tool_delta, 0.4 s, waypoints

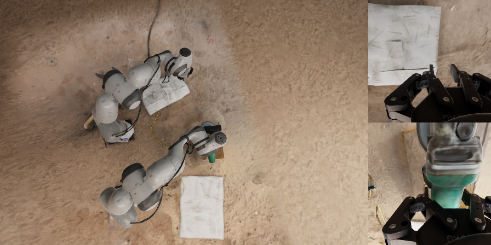R 187 1241 85, -1 100 -1, 100 1 9, 65. L 7 1272 609, 0 100 -1, 84 0 54, 39. Camera 1406, 0 98 19, 100 0 0

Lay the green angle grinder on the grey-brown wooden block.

R508524508500500498460 L500500500500500500499
